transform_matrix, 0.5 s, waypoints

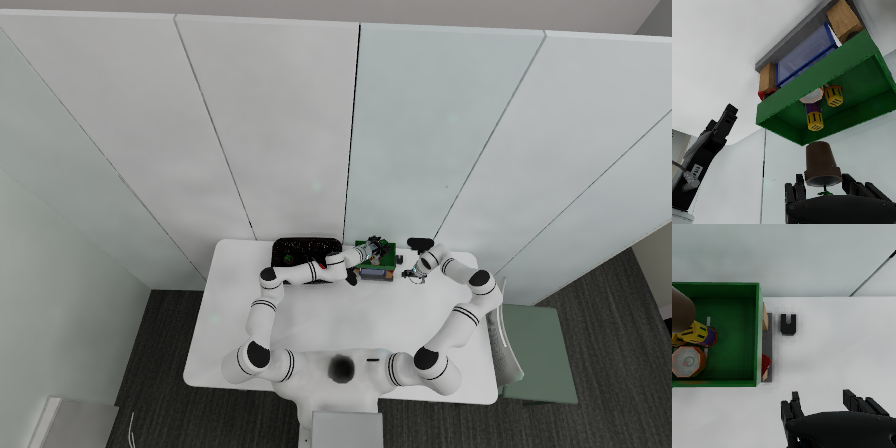R 414 -293 112, 21 0 -98, 0 -100 0, 51. L 497 -159 229, 56 -56 -61, 71 70 1, 44. Camera -141 22 1462, 50 1 -86, 3 -100 1
right matrix: 0.978 -0.004 0.210 0.414 -0.004 -1.000 0.000 -0.293 0.210 -0.001 -0.978 0.112; gripper: 0.051
left matrix: -0.419 0.713 0.562 0.497 0.439 0.701 -0.561 -0.159 -0.795 0.012 -0.607 0.229; gripper: 0.044

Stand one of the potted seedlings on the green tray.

right matrix: 0.978 -0.003 0.209 0.414 -0.003 -1.000 0.000 -0.293 0.209 0.000 -0.978 0.113; gripper: 0.052
left matrix: -0.414 0.731 0.542 0.491 0.443 0.682 -0.581 -0.192 -0.795 -0.001 -0.607 0.192; gripper: 0.000
